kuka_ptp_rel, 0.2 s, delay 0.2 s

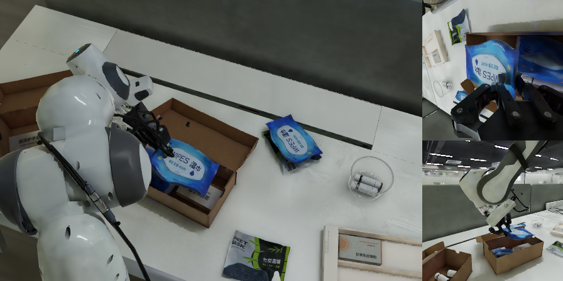R joints 33 32 -5 -106 -27 112 52, 523 166 150, -10 -58 -81, 13 80 -59, 23. Camera -11 -160 1253, 47 17 -86, 34 -94 0

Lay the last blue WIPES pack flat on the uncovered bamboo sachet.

PTP_REL {A1 0.06, A2 -3.12, A3 -0.79, A4 -5.31, A5 -2.02, A6 2.70, A7 -0.01}
GRIP(0.1)
